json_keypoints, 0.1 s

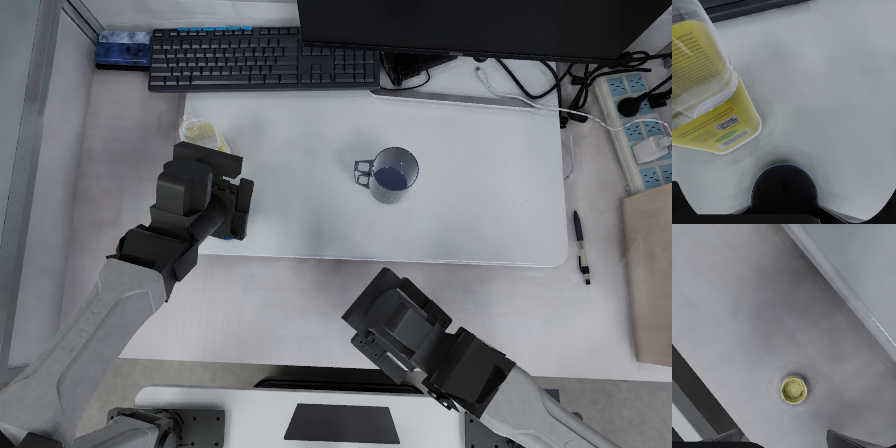R 161 -97 79, 21 25 -94, 76 -65 0, 74. L 372 205 73, 59 -16 -79, -26 -96 0, 54. Camera 200 17 807, 20 0 -98, 1 -100 0
{"right": {"points": [135.1, -127.3, 192.6, 125.1, -66.4, 79.5, 196.6, -127.5, 79.4]}, "left": {"points": [301.2, 224.5, 167.8, 362.2, 169.3, 73.0, 381.8, 240.6, 72.9]}}

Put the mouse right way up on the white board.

{"right": {"points": [135.3, -127.2, 192.6, 125.0, -66.5, 79.4, 196.6, -127.4, 79.2]}, "left": {"points": [302.1, 224.5, 169.5, 368.7, 188.6, 74.8, 377.7, 221.0, 74.9]}}
